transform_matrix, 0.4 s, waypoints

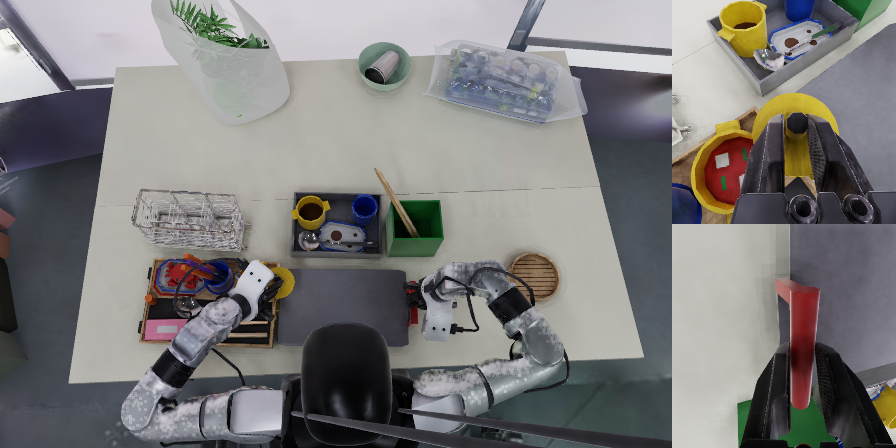R 208 -148 76, 2 34 -94, 4 94 34, 15. L 253 127 106, 59 -52 -62, -66 -75 1, 15. Camera -26 20 1103, 37 -1 -93, -3 -100 0
right matrix: -0.999 0.045 0.017 0.208 0.048 0.940 0.339 -0.148 -0.001 0.339 -0.941 0.076; gripper: 0.015
left matrix: 0.477 -0.656 0.585 0.253 -0.401 -0.755 -0.519 0.127 0.782 0.013 -0.623 0.106; gripper: 0.015

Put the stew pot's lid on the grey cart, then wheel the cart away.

right matrix: -0.999 0.045 0.017 0.208 0.048 0.940 0.339 -0.147 -0.001 0.340 -0.941 0.076; gripper: 0.000
left matrix: 0.373 -0.803 0.464 0.242 -0.491 -0.595 -0.636 0.076 0.787 0.009 -0.617 0.101; gripper: 0.000
